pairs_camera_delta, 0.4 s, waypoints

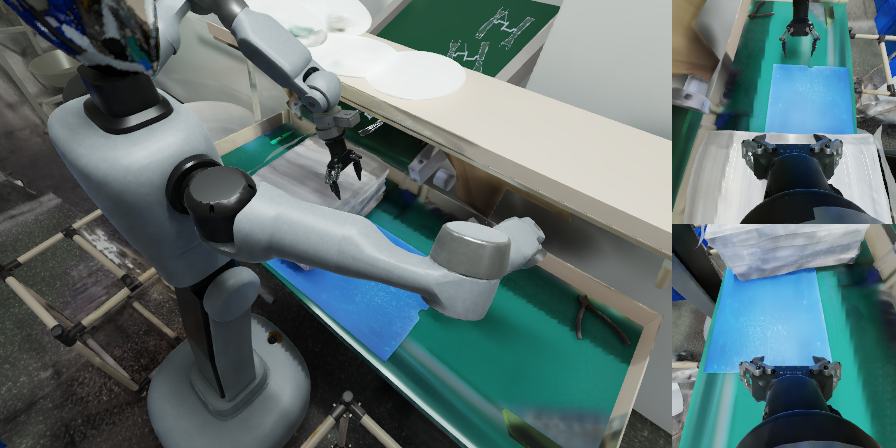R 272 157 990, -37 42 83, 68 -48 55, 102. L 43 -100 1043, 28 78 56, -60 60 -53, 102. Camera 912, 1 -67 -75

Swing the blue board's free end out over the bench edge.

R: position x=+40 y=-10 z=+57 rotation rx=-2.9 ry=-2.7 rz=-3.4 | L: position x=+52 y=+43 z=+24 rotation rx=+0.0 ry=+1.0 rz=+2.6
